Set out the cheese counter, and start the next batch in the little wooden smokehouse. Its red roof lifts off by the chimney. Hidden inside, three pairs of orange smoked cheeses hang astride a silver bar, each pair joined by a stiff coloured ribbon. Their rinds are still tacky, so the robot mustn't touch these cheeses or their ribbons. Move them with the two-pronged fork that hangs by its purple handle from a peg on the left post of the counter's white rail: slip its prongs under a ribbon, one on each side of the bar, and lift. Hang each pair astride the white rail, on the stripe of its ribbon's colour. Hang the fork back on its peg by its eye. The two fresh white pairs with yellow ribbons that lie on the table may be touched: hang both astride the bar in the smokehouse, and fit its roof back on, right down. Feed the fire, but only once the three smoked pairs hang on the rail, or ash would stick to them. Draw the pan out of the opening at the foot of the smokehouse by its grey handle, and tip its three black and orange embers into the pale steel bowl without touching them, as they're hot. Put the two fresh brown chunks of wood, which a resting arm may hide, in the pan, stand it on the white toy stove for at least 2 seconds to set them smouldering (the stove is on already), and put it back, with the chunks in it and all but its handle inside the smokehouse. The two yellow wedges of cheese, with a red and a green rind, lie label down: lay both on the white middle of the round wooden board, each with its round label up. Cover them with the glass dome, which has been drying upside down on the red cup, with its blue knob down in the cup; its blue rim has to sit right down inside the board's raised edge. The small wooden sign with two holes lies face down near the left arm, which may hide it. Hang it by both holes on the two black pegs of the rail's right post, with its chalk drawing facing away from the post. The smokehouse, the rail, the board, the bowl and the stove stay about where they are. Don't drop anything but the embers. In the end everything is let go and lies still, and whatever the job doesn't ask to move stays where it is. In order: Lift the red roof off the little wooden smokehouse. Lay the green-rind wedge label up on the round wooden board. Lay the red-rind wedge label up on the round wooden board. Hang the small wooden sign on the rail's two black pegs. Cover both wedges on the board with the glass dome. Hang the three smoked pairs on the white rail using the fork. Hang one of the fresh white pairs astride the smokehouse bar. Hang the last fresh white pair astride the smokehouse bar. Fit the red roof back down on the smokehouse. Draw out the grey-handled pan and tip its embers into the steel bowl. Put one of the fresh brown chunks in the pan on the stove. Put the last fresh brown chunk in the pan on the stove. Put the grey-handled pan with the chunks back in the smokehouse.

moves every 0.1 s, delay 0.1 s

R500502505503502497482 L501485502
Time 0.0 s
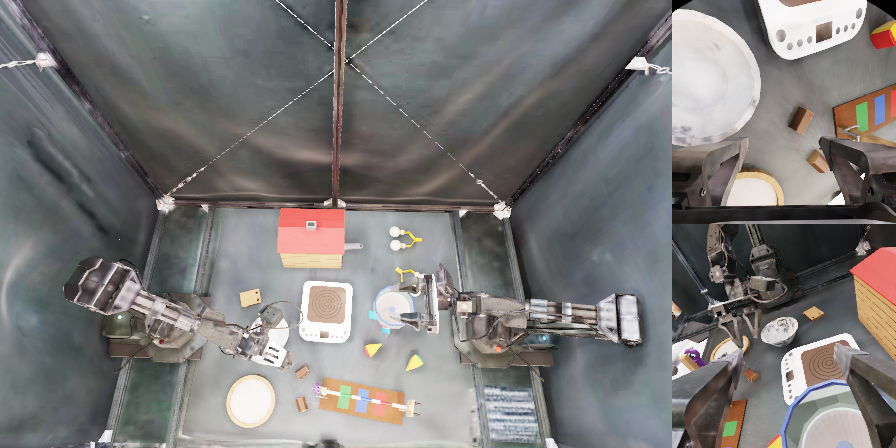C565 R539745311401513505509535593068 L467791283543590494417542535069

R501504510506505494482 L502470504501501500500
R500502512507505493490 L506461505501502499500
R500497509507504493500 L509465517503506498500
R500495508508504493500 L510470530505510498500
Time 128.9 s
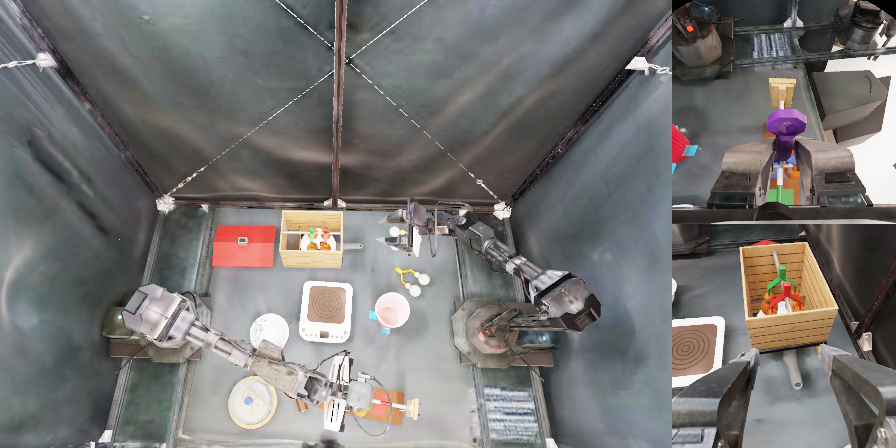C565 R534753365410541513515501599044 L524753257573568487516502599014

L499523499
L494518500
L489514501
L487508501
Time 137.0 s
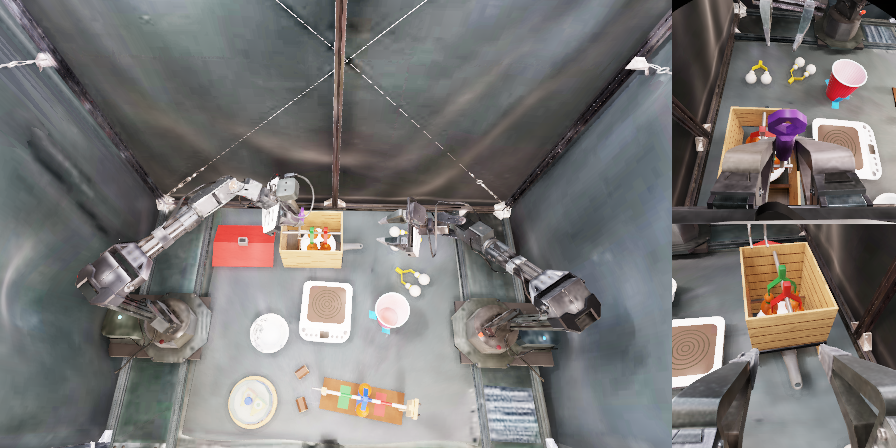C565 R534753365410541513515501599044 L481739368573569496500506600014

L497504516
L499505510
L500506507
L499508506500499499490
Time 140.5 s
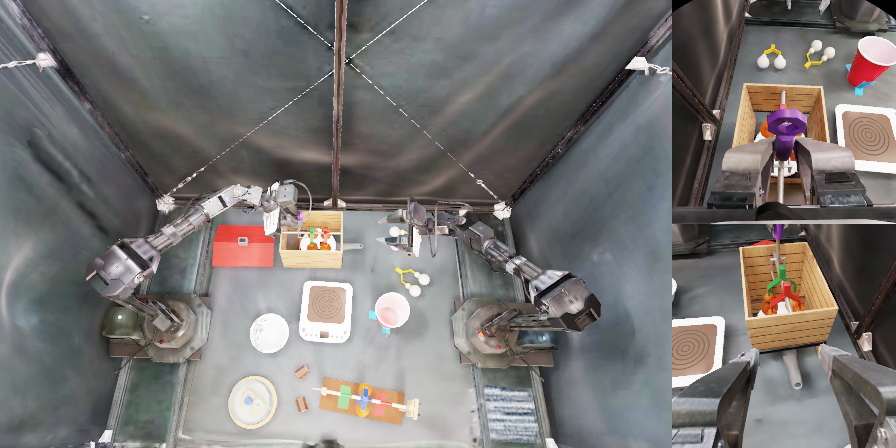C565 R534753365410541513515501599044 L479757374573568499498503600014

L511501501
L513499500
L512496499
L512495498
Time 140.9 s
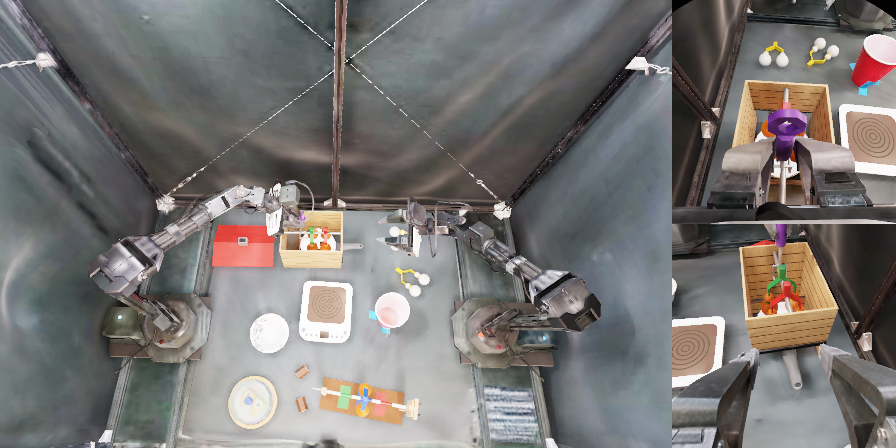C565 R534753365410541513515501599044 L480760375573568499497504600014

L512495498
L514494498
L514494498
L513495498
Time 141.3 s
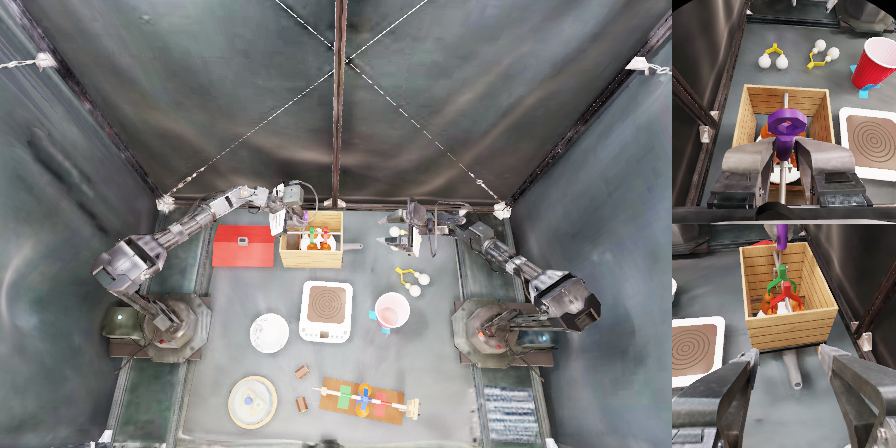C565 R534753365410541513515501599044 L483760375573568499497505600014

L510494498
L508494498
L506494499
L506494498
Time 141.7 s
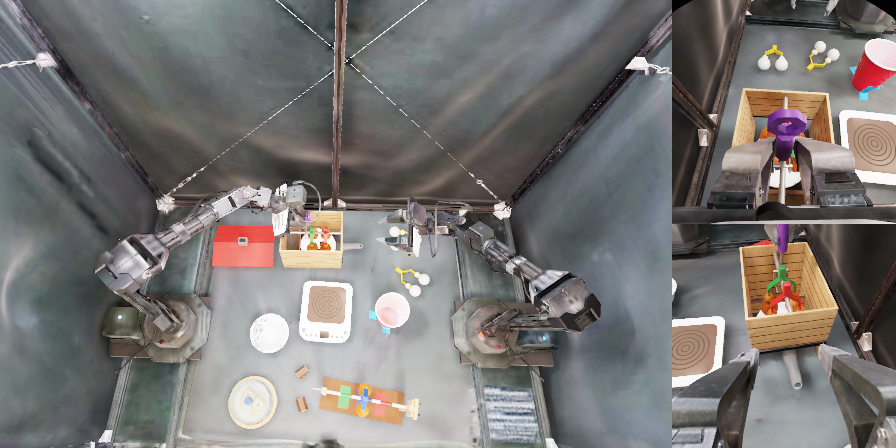C565 R534753365410541513515501599044 L485759375573569499497504600014

L505494498
L505494498
L505494499
L503496500
L501498500
hold
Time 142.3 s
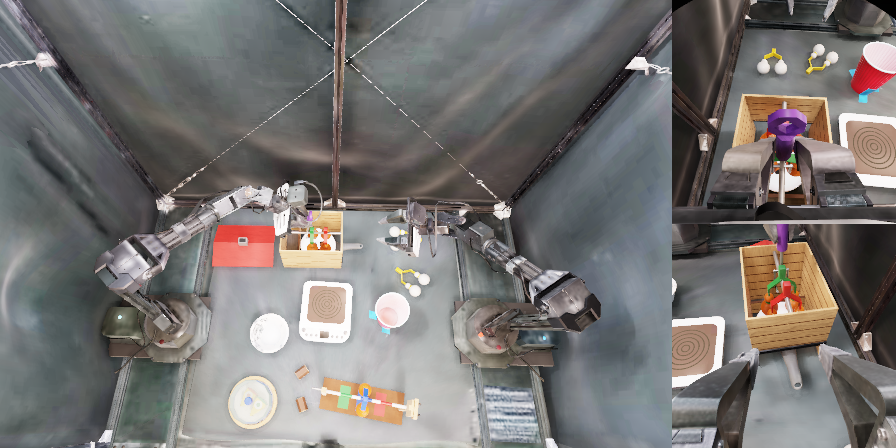C565 R534753365410541513515501599044 L486758375573568499498504600014

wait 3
L500492500
L499483500
L498476499
L497471498
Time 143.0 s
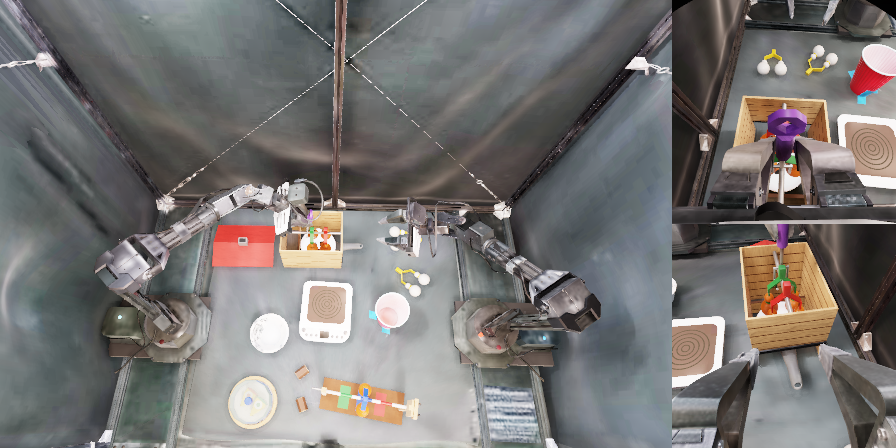C565 R534753365410541513515501599044 L486756375573569499497505600014

L497457500502501498490
L496445500502501496490
L495438501502500495490
L494437501502500495490
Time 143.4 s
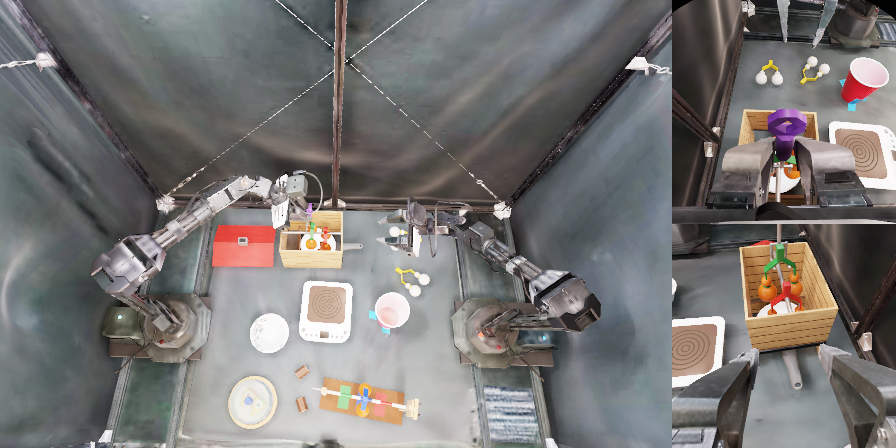C565 R534753365410541513515501599044 L486744374574568497499505600014

L494440498502500496490
L495443491501500496490
L499460478501501497490
L503476466502502497490
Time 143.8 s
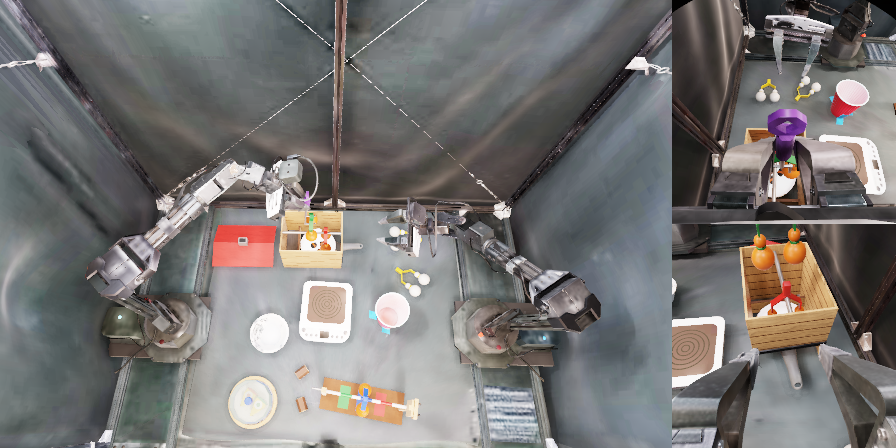C565 R534753365410541513515501599044 L485726372576565497499505600014

L507486459502502498490
L508494457501502499490
L508499459
L507501459500502500490
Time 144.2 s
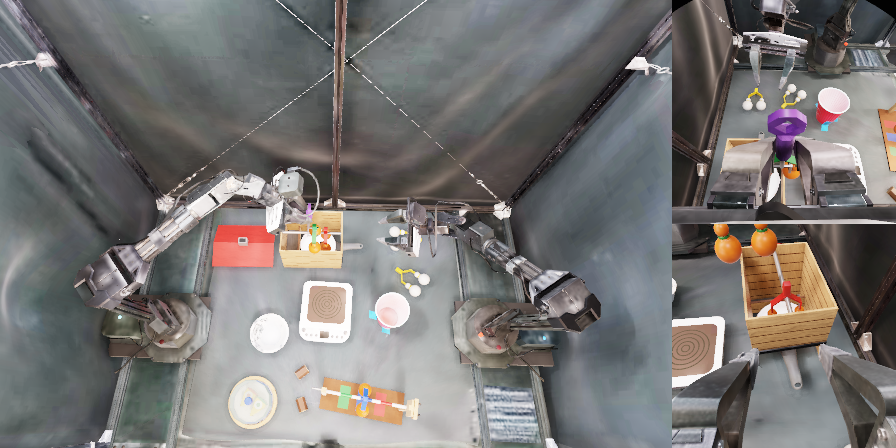C565 R534753365410541513515501599044 L488721358577564496502504600014

L504500473
L503501473
L504501469501500500490
L507501461501502500490
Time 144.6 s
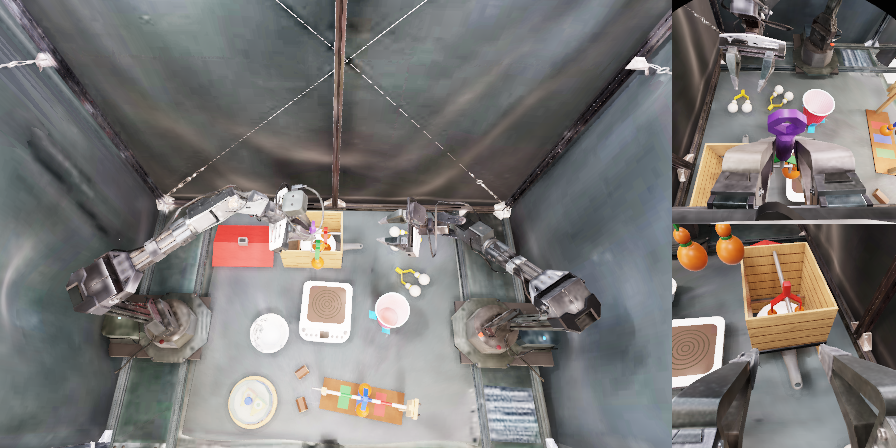C565 R534753365410541513515501599044 L491721347577564495503504600014

L505501471
L504502472
L504502471500500500490
L507501462501502499490
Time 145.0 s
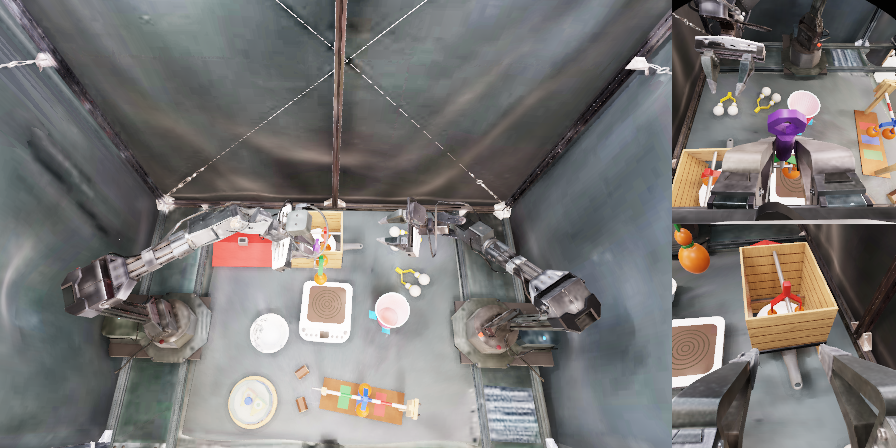C565 R534753365410541513515501599044 L493721336577564494504504600014

L505502472
L505502473
L505502472
L507502463501501500490
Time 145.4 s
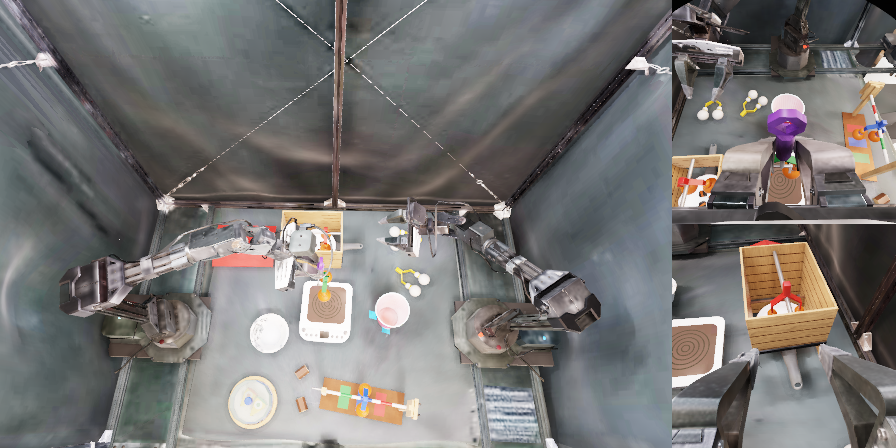C565 R534753365410541513515501599044 L496722325577564493506504600014

L504502472
L504502475502502500490
L505502473
L508503464501502500490
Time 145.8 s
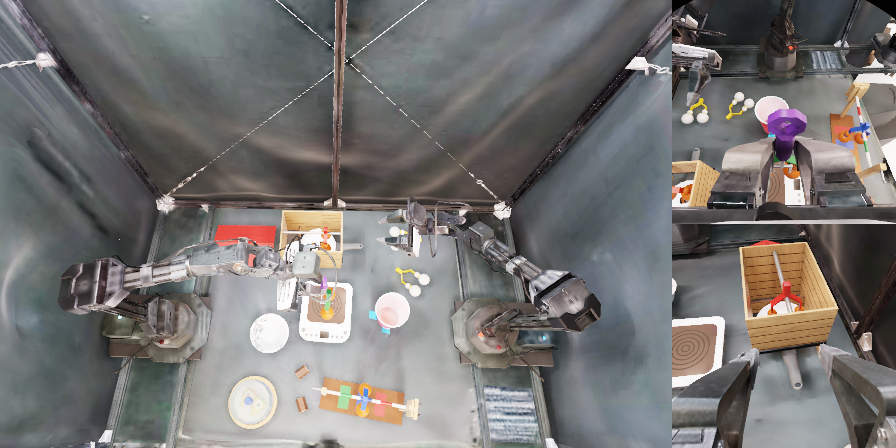C565 R534753365410541513515501599044 L498722313577564492508504600014

L507502473
L508503475
L510501474501500499490
L512500463
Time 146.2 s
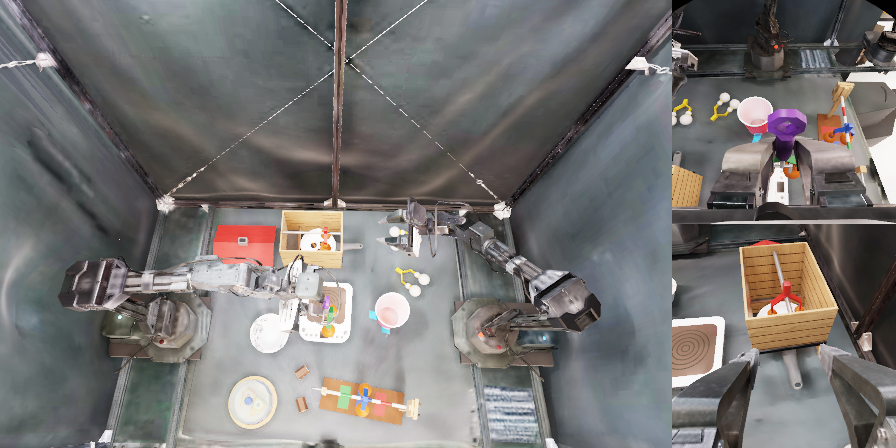C565 R534753365410541513515501599044 L500723302576564490509505599014

L509499473502502499490
L509499474502502499490
L510499474
L511500465502502499490
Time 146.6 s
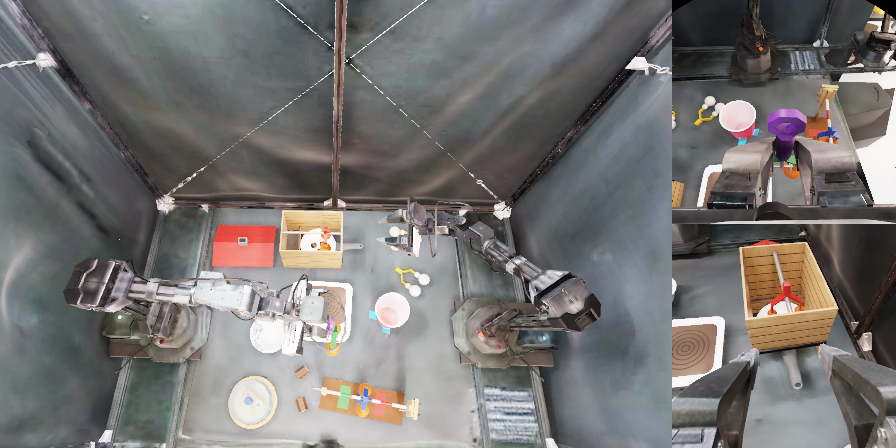C565 R534753365410541513515501599044 L502723291576564489511504599014

L508499474502503499490
L508499475
L511499474
L512499465501501499490
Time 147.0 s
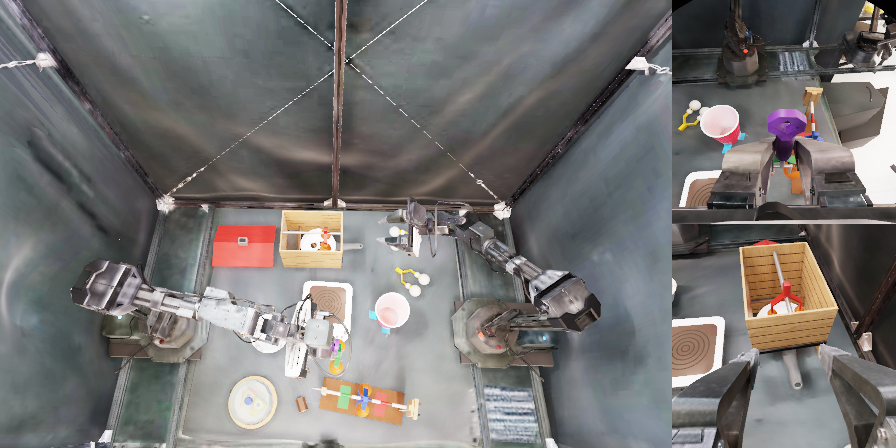C565 R534753365410541513515501599044 L505724280576564488512504599014

L507499473502503499490
L508500475502502499490
L510501473
L511502470501501499490
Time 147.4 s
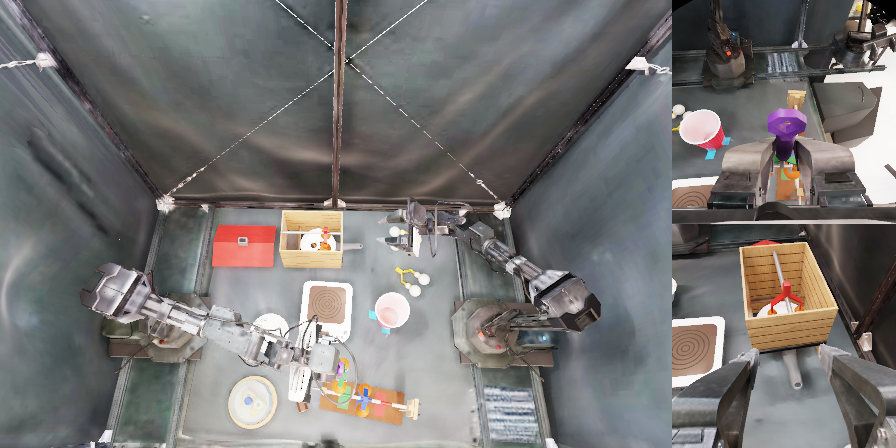C565 R534753365410541513515501599044 L507724270575564486515504599014

L508511473502502500490
L507519483
L506526494502500501490
L505533499
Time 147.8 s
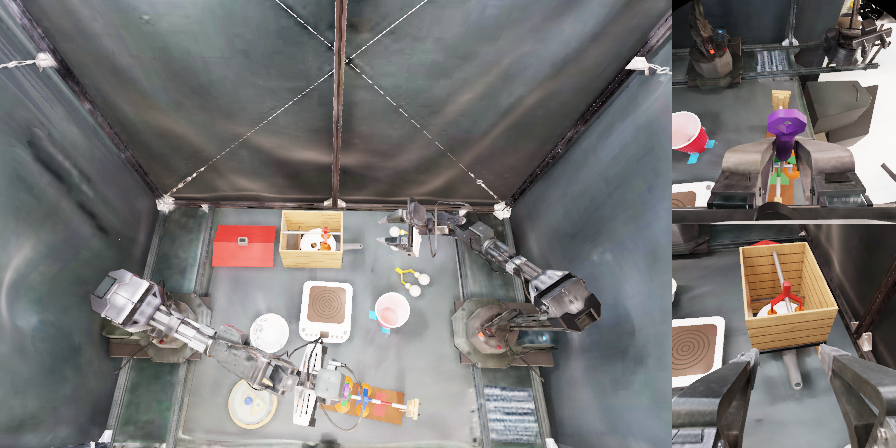C565 R534753365410541513515501599044 L510729259575565485516504599014

L503535502502500502490
L503531504502500502490
L502526504
L501517505
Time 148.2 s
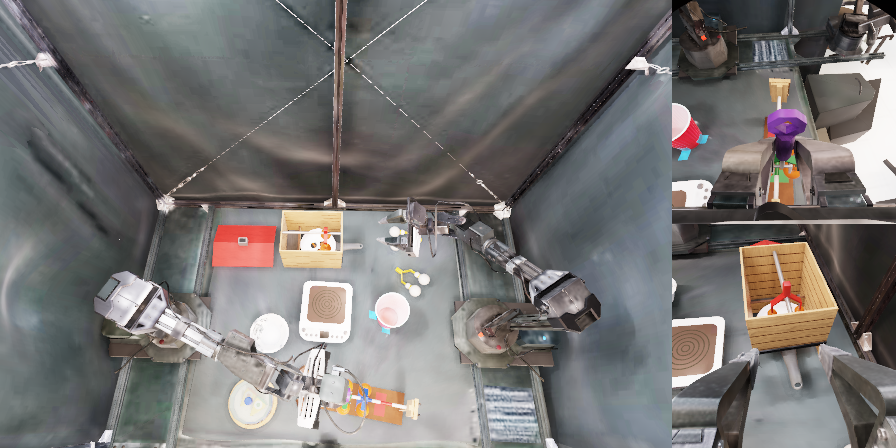C565 R534753365410541513515501599044 L511739258573567485516504599014

L501514505501500501490
L501514505
L501514505501500501490
L502513507
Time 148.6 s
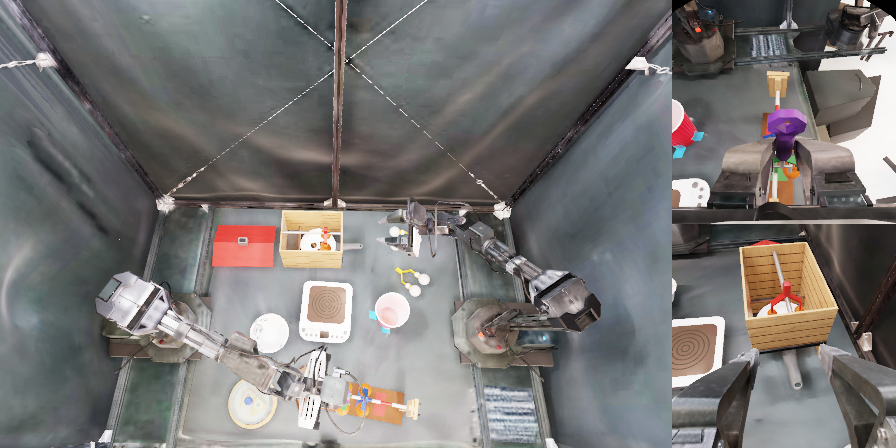C565 R534753365410541513515501599044 L511743258572567485517504598014

L502512506502499501490
L502512507
L502512508
L501510507
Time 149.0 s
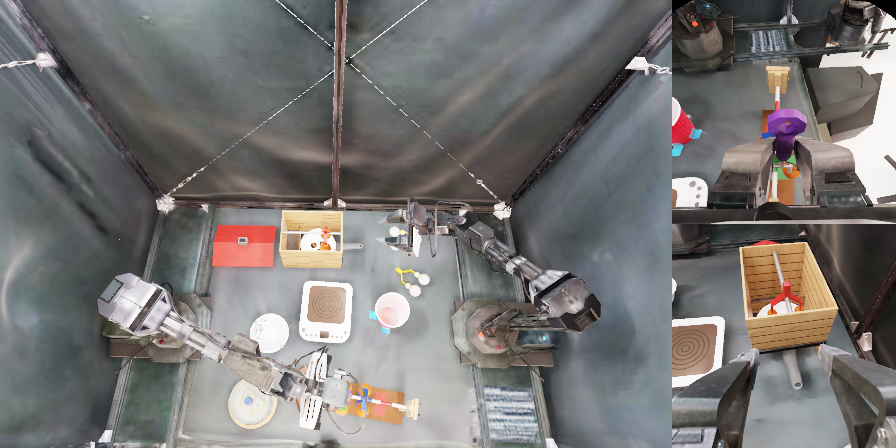C565 R534753365410541513515501599044 L511747258572568485517504599014

L501506507
L501505507
L501505507
L501503507
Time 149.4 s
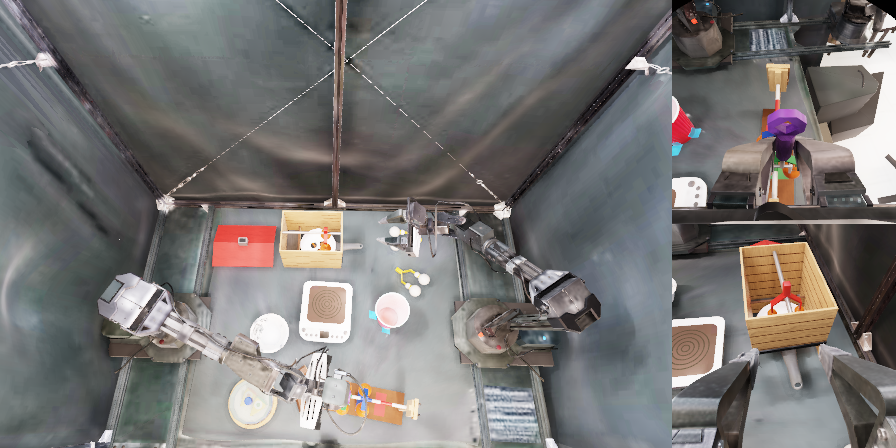C565 R534753365410541513515501599044 L511748258572568485517504599014

L501502506
L501501505
L501501503
hold
